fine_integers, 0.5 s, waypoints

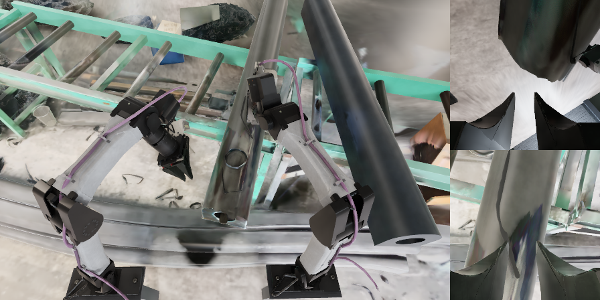R 453 -162 967, 81 -3 -59, -4 -100 0, 31. L 249 56 931, -9 -49 -87, -1 -87 49, 21. Camera -86 -31 1563, 55 -3 -83, -2 -100 3
45337,-16158,96652,27796,-558,14210,3066,24871,5642,93076,26255,-411,-1201,2108

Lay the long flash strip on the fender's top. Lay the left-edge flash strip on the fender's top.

45264,-16130,96489,27834,-386,14139,3140,24892,5625,93079,26247,-415,-1189,2158
